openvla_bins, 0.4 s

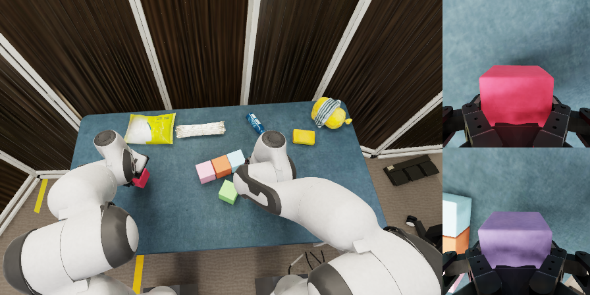R 133 132 1039, -6 48 87, 54 75 -38, 66. L -363 119 1111, 1 46 89, -31 85 -43, 66. Camera 1129, -2 -46 -89

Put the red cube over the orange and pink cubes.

99 95 142 129 137 143 161 128 128 128 128 128 128 159
